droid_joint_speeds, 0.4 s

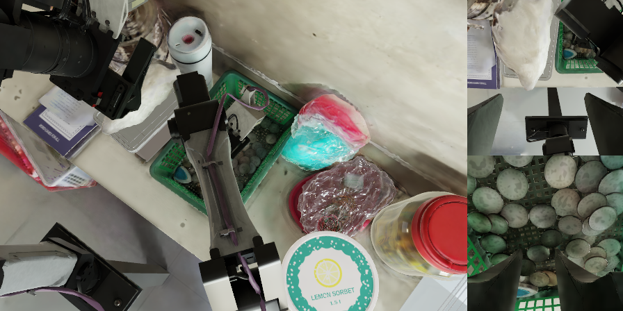R joints 51 149 135 -69 13 60, 329 161 18, 24 -5 -97, -18 -98 1, 35. L joints 12 85 110 -86 6 10, 276 275 320, 49 -1 -87, 0 -100 1, 87. Camera 169 -12 795, 24 18 -95, 57 -82 -1

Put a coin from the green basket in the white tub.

[0.00, 0.01, 0.03, -0.02, -0.01, 0.00, 0.70, 0.00, 0.00, 0.00, 0.00, 0.00, 0.00, 0.00]
